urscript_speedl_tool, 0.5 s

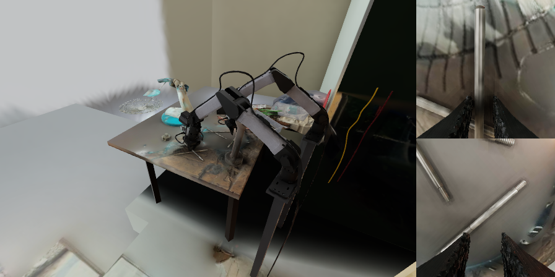R 167 583 960, 10 98 17, 94 -15 31, 33. L -100 631 855, -18 97 19, 81 4 59, 24. Camera 645, 0 55 84, 100 0 0

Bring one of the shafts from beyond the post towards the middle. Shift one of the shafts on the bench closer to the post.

speedl(in_tool([-0.001, 0.001, -0.001, 0.00, 0.00, -1.96]), a=5) # right
rq_move(163) # right
speedl(in_tool([0.000, 0.000, 0.000, 0.00, 0.00, 0.00]), a=5) # left
rq_move(191) # left
